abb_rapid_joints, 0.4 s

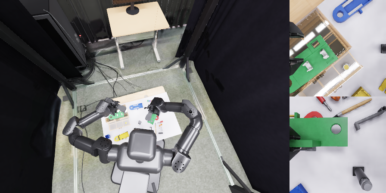R joints -111 -26 132 -112 -13 4 53, 377 -75 140, -1 0 -100, 34 94 -1, 12. L joints -46 73 -57 -131 -9 34 -88, 358 270 180, -4 -10 -99, -94 34 0, 38. Camera 66 -6 1294, 38 2 -92, 8 -100 2
T_ROB_R: MoveAbsJ [-110.5,-25.9,131.8,-111.9,-12.9,4.0,53.2], vmax, fine, tool0;
T_ROB_R: g_MoveTo 11.8;
T_ROB_L: MoveAbsJ [-45.5,72.7,-56.6,-130.7,-8.7,34.2,-88.3], vmax, fine, tool0;
T_ROB_L: g_MoveTo 37.5;

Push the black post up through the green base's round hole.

T_ROB_R: g_MoveTo 0.0;
T_ROB_L: MoveAbsJ [-45.8,72.9,-57.1,-130.9,-10.4,34.4,-89.0], vmax, fine, tool0;
T_ROB_L: g_MoveTo 38.3;
